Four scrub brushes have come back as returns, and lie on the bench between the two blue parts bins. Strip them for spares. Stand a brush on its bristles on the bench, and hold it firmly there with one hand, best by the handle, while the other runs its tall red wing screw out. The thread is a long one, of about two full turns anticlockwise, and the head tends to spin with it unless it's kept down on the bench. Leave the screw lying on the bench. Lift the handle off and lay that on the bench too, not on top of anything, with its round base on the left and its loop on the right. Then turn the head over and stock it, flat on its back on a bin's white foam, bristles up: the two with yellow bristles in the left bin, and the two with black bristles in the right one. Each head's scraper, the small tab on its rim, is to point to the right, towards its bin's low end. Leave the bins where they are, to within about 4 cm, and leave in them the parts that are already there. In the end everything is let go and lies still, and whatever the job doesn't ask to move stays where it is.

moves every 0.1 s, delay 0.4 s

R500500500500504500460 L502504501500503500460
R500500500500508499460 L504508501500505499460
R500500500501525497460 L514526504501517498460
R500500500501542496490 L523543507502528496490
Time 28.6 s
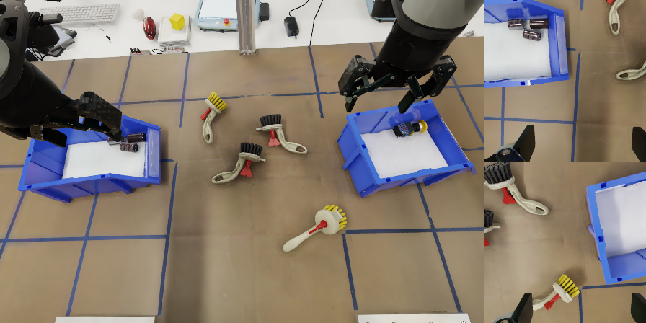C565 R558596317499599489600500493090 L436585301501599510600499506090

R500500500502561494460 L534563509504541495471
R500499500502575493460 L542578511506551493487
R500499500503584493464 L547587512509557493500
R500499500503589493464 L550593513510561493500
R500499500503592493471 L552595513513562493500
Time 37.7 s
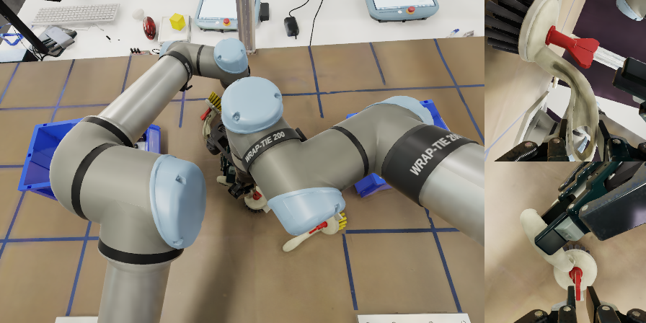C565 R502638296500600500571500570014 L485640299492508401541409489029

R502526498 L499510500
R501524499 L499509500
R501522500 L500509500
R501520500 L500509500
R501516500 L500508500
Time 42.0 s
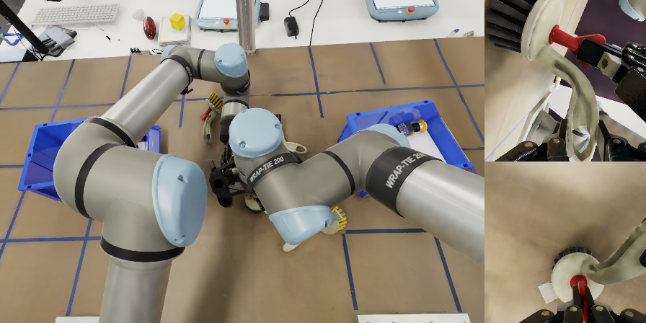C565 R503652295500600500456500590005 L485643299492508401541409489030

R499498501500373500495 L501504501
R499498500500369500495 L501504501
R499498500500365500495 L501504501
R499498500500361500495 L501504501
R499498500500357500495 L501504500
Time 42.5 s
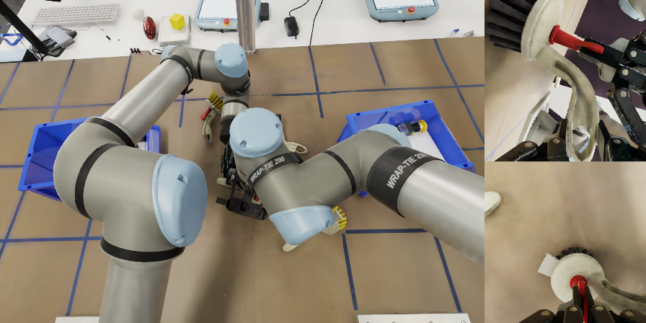C565 R503651295500600500402500522005 L485643299492508401541409489030

R499498500500353500495 L501504500
R499498500500350500495 L501504500
R499498501500346500495 L501504500
R499497501500342500495 L501504500
R499497501500338500495 L501504501
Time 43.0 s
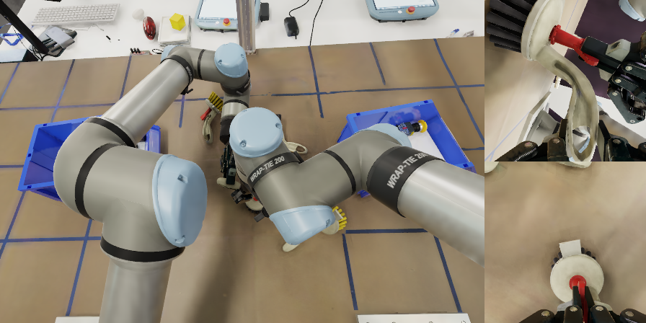C565 R503651295500600500422500437005 L485643299492508401541409489030

R499497501500334500495 L501504501
R499497501500330500495 L501504501
R499497501500326500495 L501504501
R499497501500323500495 L501504501
R499497501500319500495 L501504500
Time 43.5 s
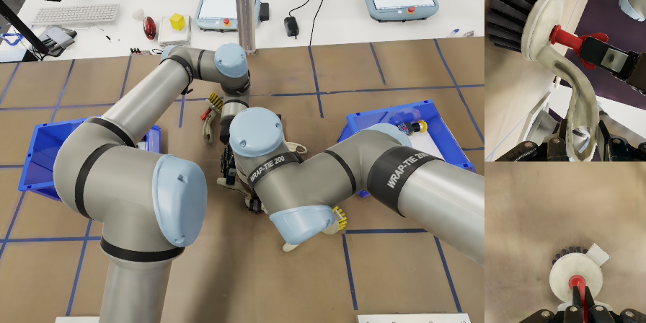C565 R503651295500600500500500400005 L485643299492508401541409489030

R499497501500315500495 L501504500
R499497501500311500495 L501504500
R499497500500307500495 L501504500
R499497500500303500495 L501504500
R499497500500300500495 L501503501
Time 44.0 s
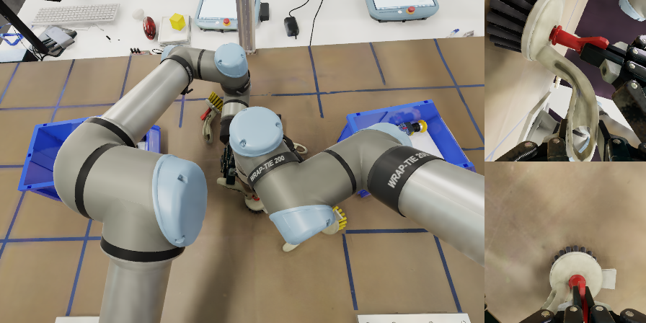C565 R503651295500600500578500438005 L485643299492508401541409489030

R499497500500296500495 L501503501
R499497500500296500495 L501503501
R499497501500297500495 L501504501
R499498501500313500495 L501504501
R499498501500329500495 L501504500
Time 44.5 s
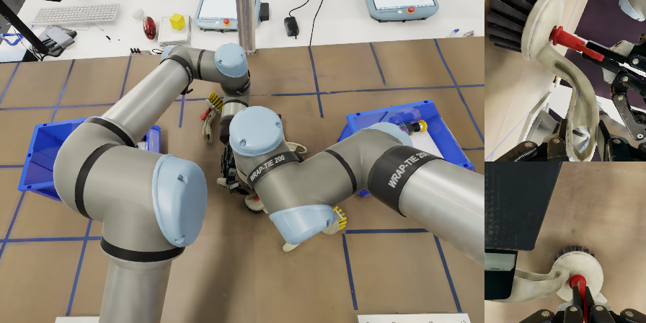C565 R503650295500600500597500523005 L485643299492508401541409489030

R499498501500350500495 L501503500
R499498501500370500495 L501503500
R499498501500391500495 L501503500
R499498501500411500495 L501503500
R499498501500432500495 L501503500
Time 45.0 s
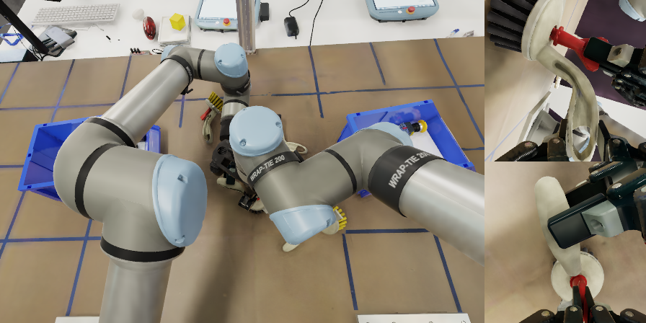C565 R503650295500600500543500590005 L485643299492508401541409489030

R499498501500452500495 L501503500
R498498501500472500495 L501503501
R498498501500485500495 L501503501
R498499501500493501495 L501503501
R498499500500497501495 L501503501
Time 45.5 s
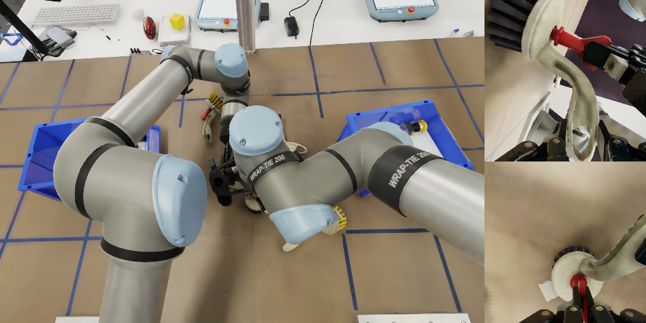C565 R503650295500600500460500592005 L485643299492508401541409489030

L501503500
L501503500
L501503500
L501503500
L501503500
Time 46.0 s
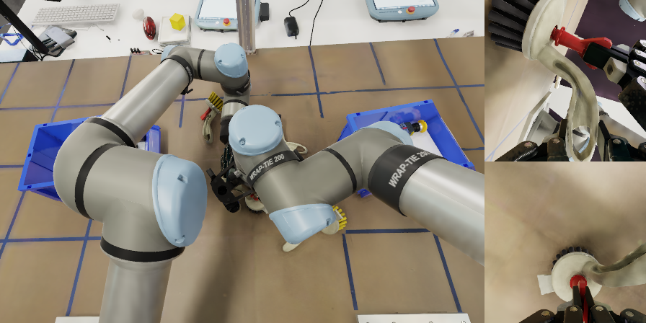C565 R503650295500600500444500583005 L485643299492508401541409489030

L501503500
L501503500
R501499501500496500495 L501503500
R501500501500492500495 L501503500
R501499501500473500495 L501503500
R500500500500455500495 L501503500
